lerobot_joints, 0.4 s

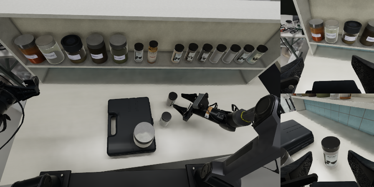R joints -33 113 -30 -83 -67 14, 329 -253 86, 62 71 -34, 75 -66 0, 71. L joints 12 52 -41 -5 20 6, 301 354 304, 88 16 -44, 17 -98 -1, 99. Camera 14 -21 694, 51 -5 -86, -5 -100 3
{"right_j1.pos": -33.2, "right_j2.pos": 113.1, "right_j3.pos": -30.4, "right_j4.pos": -82.9, "right_j5.pos": -67.3, "right_j6.pos": 13.7, "right_grip.pos": 71, "left_j1.pos": 11.8, "left_j2.pos": 52.3, "left_j3.pos": -40.7, "left_j4.pos": -4.5, "left_j5.pos": 19.5, "left_j6.pos": 6.0, "left_grip.pos": 99}

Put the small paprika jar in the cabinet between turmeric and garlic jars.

{"right_j1.pos": -33.2, "right_j2.pos": 113.1, "right_j3.pos": -30.4, "right_j4.pos": -82.9, "right_j5.pos": -67.3, "right_j6.pos": 13.7, "right_grip.pos": 70, "left_j1.pos": 14.4, "left_j2.pos": 52.0, "left_j3.pos": -40.1, "left_j4.pos": -2.8, "left_j5.pos": 17.7, "left_j6.pos": 3.6, "left_grip.pos": 100}
